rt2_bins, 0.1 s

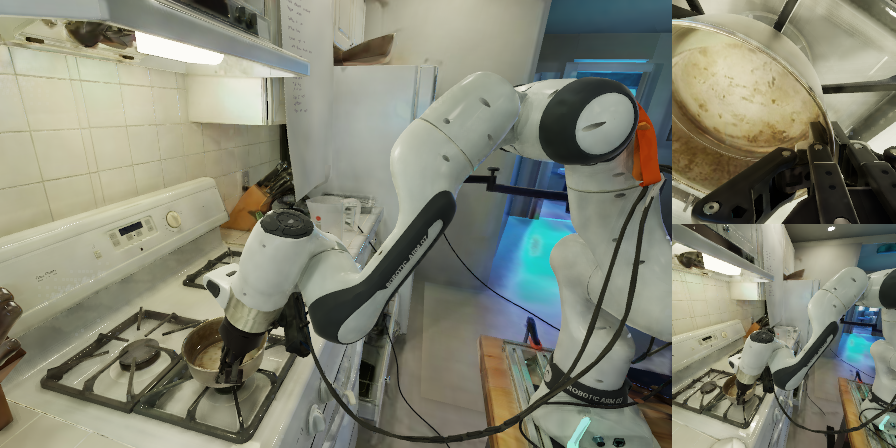R 641 252 58, 40 -2 -92, -50 84 -23, 4. Camera 322 636 520, 28 -90 -33, -95 -31 4

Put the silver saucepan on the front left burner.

0 129 128 129 128 128 128 144
